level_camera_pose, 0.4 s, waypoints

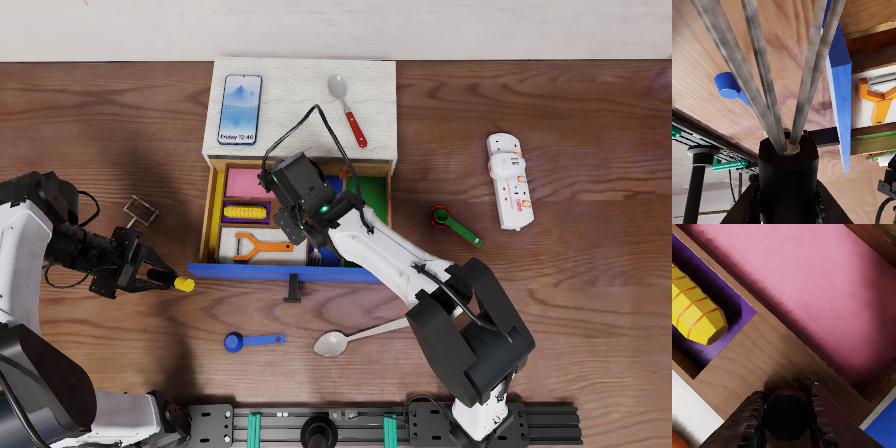R -76 795 298, -35 86 36, 72 1 69, 19. L -269 713 153, 59 80 -12, 30 -8 95, 20. Camera 866, 1 95 32, 100 -1 0
R481699324465586536572501569019 L433678288559580488530492595020

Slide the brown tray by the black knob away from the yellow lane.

R505699324467587536575500566000 L433678288559580488530492595000
